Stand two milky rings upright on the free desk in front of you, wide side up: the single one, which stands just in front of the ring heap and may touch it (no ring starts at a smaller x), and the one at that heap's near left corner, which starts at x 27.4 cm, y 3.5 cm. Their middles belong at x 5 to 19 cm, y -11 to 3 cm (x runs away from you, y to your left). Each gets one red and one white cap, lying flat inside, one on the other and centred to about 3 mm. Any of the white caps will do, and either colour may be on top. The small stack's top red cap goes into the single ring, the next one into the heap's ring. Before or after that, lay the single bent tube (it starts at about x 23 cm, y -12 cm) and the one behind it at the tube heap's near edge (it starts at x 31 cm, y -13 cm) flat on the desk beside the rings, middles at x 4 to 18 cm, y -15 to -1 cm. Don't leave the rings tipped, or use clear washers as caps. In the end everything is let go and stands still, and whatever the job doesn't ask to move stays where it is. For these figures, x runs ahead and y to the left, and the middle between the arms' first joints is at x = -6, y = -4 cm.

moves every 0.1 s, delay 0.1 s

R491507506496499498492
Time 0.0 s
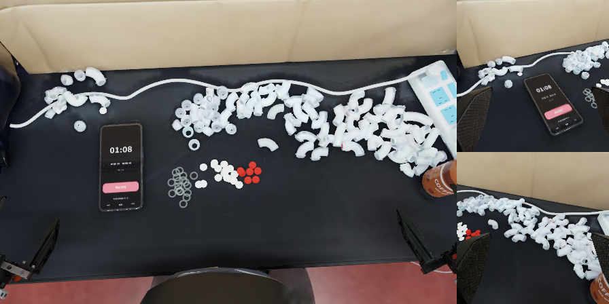C576 R565646270461528588592504539083e555650201 L428649268536525590593497464082e445656203

R481514512491497495492
R463525522483495490479
R451534529477493487482
R442542533473492485473
R440547532470492485481
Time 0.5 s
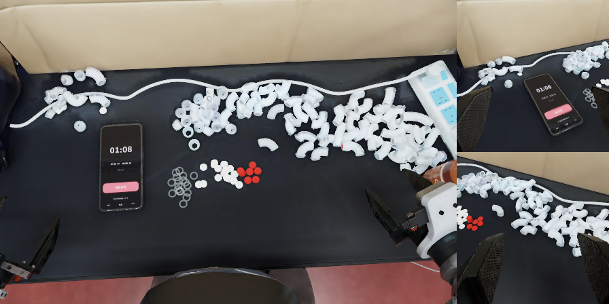C576 R552655280460549577589501545054e560649209 L428649268536525590593497464082e445656203

R440552528468493484473
R441557524465493483481
R442554513468487487488
R446548513473484489500
R468539508482487490500
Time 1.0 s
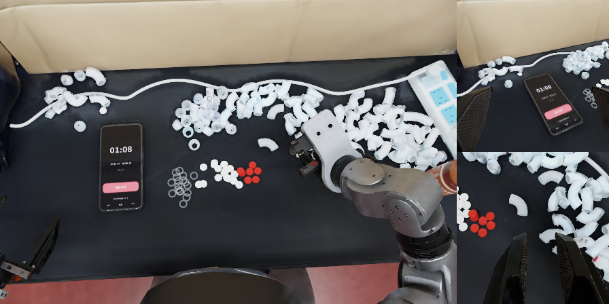C576 R526673295467582547582500558021e564645244 L428649268536525590593497464082e445656203

R482529506489491493500e493483525
R493513506496495496500e500487514
R496504505
R496498503
R497495506
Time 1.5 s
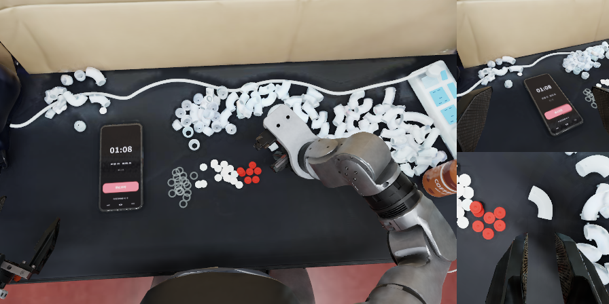C576 R520683295470591531575502566020e561641254 L428649268536525590593497464082e445656203

R498494506
R498494507
R498495505
R499497504
R500498502
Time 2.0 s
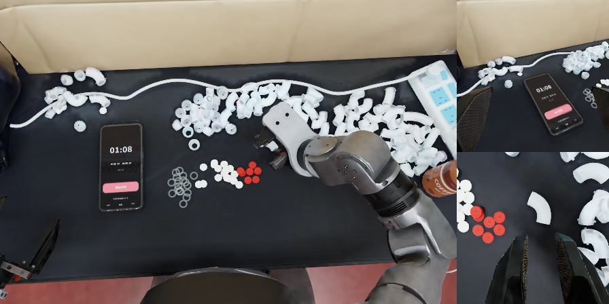C576 R519683297470590532575502566020e560640255 L428649268536525590593497464082e445656203

hold
hold
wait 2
R500509504
R499520507
R497527509
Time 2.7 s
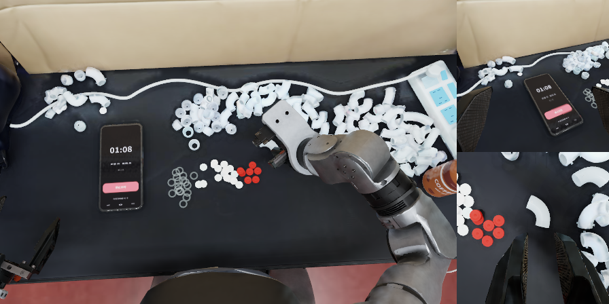C576 R519684298469589532575502566020e560640255 L428649268536525590593497464082e445656203

R495527509
R495519506
R498513504
R499507501
R499503500
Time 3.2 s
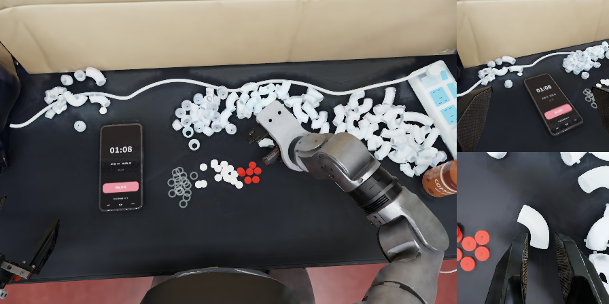C576 R518692301470590533575502566020e558642256 L428649268536525590593497464082e445656203

hold
hold
R499501499
R499501499
hold
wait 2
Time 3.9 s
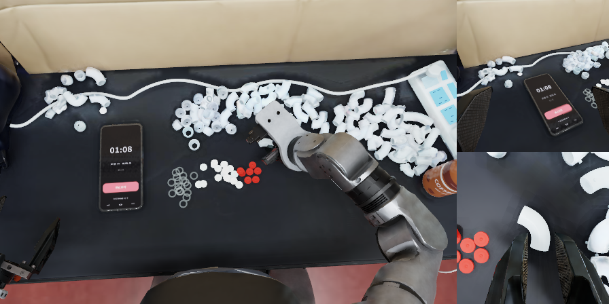C576 R517692301470590532575501566020e558642256 L428649268536525590593497464082e445656203

R500501499500500500487
R500501499500500500487
R500491500500500500495
R500482500500500500495
R499484487500501500495
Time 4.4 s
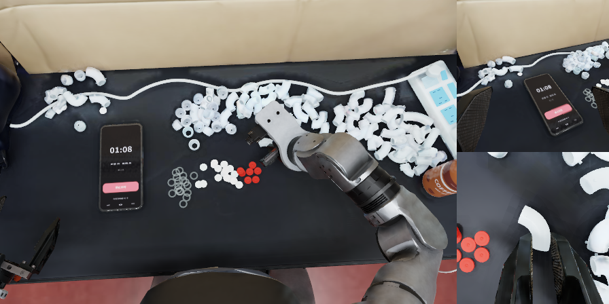C576 R517691301470590533575501566013e558642255 L428649268536525590593497464082e445656203

R497492473
R495497451
R492496439e510520461
R492494438e512514460
R491494442501498502490
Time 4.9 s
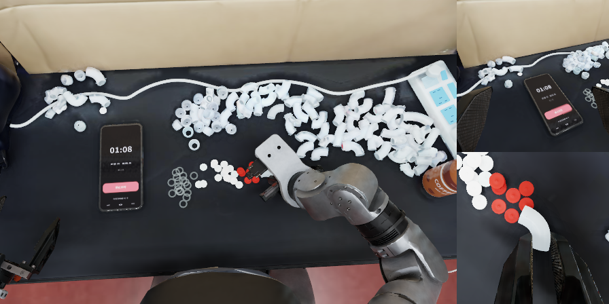C576 R517690283472590532576500565013e560648245 L428649268536525590593497464082e445656203

R490495456501498502490
R493496468
R495504482e507496490
R497513488e507496493
R498514495
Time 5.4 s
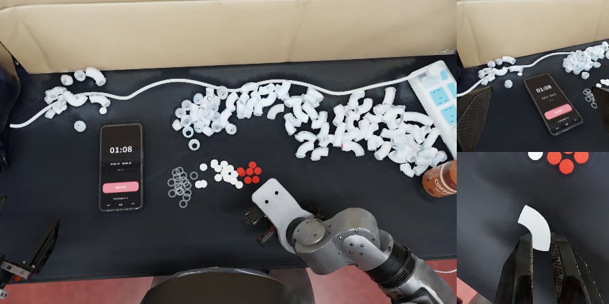C576 R515689269471589534575500566013e564650235 L428649268536525590593497464082e445656203

R498510496
R500507495
R499505494
R500504494
R499503493
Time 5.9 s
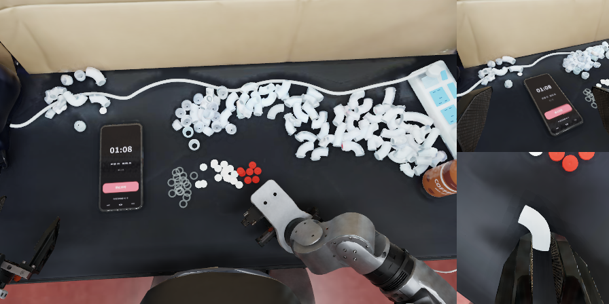C576 R515692269470589535575499566013e564649234 L428649268536525590593497464082e445656203

R499503493
R499503493
R500502496
R500500498
hold
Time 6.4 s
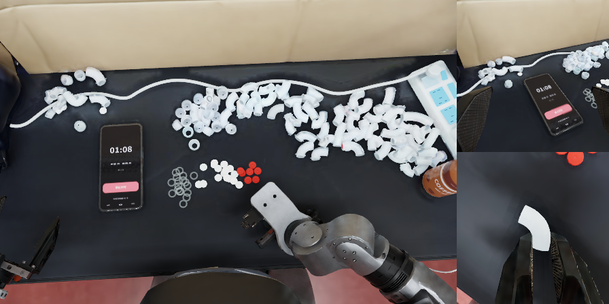C576 R515692268470589533575500566013e564649234 L428649268536525590593497464082e445656203

hold
R500500499500500500514
R500500499500500500510
R500487500500500500506
R500474500
R500478511500507501500
R500489522501514502500e499497514
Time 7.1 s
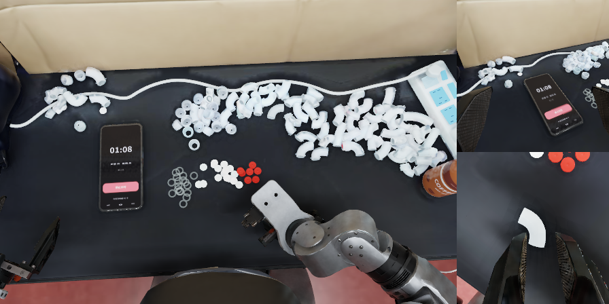C576 R515687268471589535576499565022e564649236 L428649268536525590593497464082e445656203

R503498544503527502500e490503517
R505500557504536502500
R506501565505541502500
R509501567505542501500
R512501565506540500500
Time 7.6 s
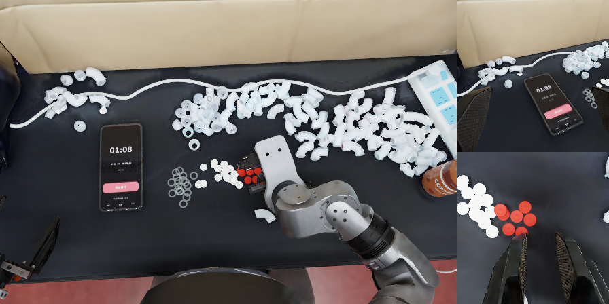C576 R514685289486586549596501527022e557651244 L428649268536525590593497464082e445656203

R514500560505538500500
R513500545504529499500
R511500533503521499500
R508499518503511498500
R504497511502505499500
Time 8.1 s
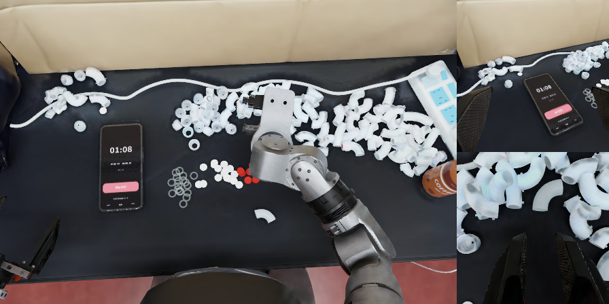C576 R517687309509584554599500483022e545652253 L428649268536525590593497464082e445656203

R501495506
R499495505
R499495505
R498495505
R499496504
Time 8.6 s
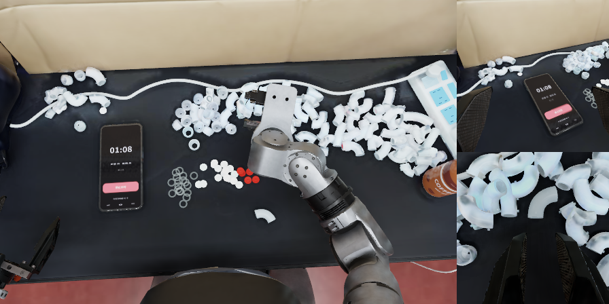C576 R518687311511584554598500481022e544652254 L428649268536525590593497464082e445656203

R500498502
hold
hold
hold
R500505506501499500500
R500511511501497500500
